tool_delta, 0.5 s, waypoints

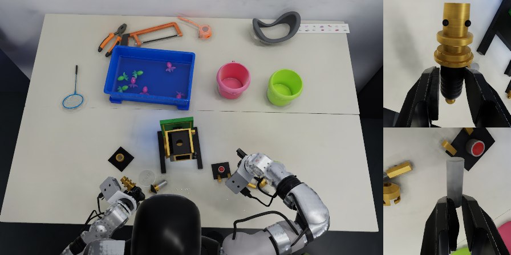R 169 997 239, -11 98 19, -75 -21 63, 14. L -163 1003 159, 13 85 51, 71 -44 56, 25. Camera 1079, 1 94 35, 100 -1 0

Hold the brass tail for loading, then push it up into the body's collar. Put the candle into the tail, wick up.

R554551465471493462486 L507505482466515530475
